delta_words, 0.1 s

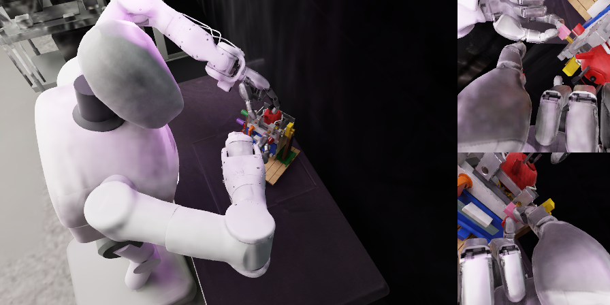R 124 857 649, 30 12 95, 6 -99 11, 5, tips -43 -87 190, -43 -99 191, -27 -77 96, -7 -80 91, 11 -88 81. L 105 775 693, 15 77 -62, 85 22 48, 68, tips -57 57 196, -57 137 197, -27 77 97, -6 80 92, 12 87 83. Camera 1063, -1 83 56, 100 1 0

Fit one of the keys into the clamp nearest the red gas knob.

R right 2 away 3 close 5t500500500i500500500m500500500r500500500l500500500 L right 0 open 3t500500500i500499500l500500500
